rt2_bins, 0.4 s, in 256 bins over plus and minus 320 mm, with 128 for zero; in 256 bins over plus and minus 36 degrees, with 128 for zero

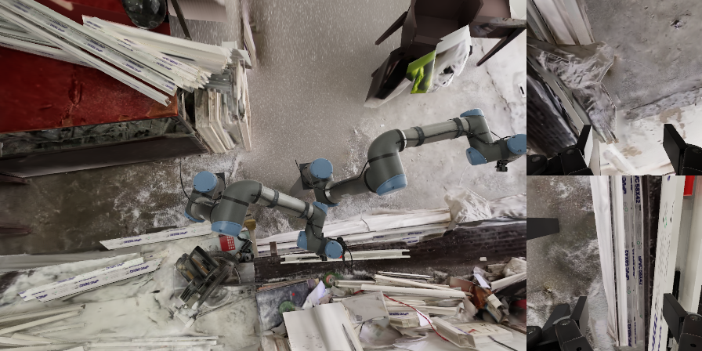R 401 256 113, 1 -1 -100, 100 -1 1, 65. L 87 1090 401, 4 47 -88, -96 25 9, 62. Camera 262 -31 1638, -18 2 -98, 11 99 0

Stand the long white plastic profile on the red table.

0 149 167 122 157 128 121 65 128 128 128 128 128 128 74
